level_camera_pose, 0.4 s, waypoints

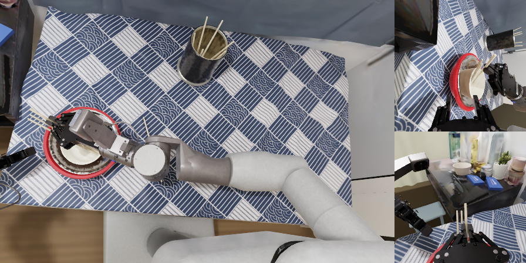R -160 715 190, -88 29 38, 39 1 92, 4. L -215 746 116, 67 53 52, 58 -81 9, 43. Camera 840, 24 94 25, 97 -25 0
R460679298412529538539501592004 L446686279567553552558419509043

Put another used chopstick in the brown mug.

R460681297412529538539501592016
